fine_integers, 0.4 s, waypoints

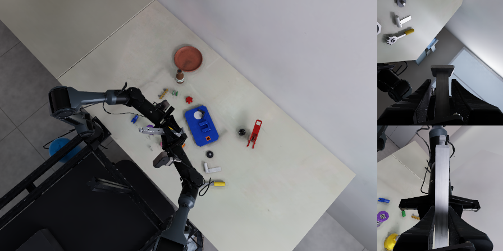R 218 1 291, 25 96 -10, 64 -9 76, 18. L 253 -17 258, 16 -95 -25, 65 -9 75, 33. Camera 105 -255 1337, 18 20 -96, 73 -68 0
21803,111,29117,-9756,-18908,-18832,1810,25284,-1740,25779,16804,7526,-3592,3286

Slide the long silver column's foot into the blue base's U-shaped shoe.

21786,115,29059,-9782,-18893,-18797,3030,25358,-1760,25788,16804,7543,-3550,0
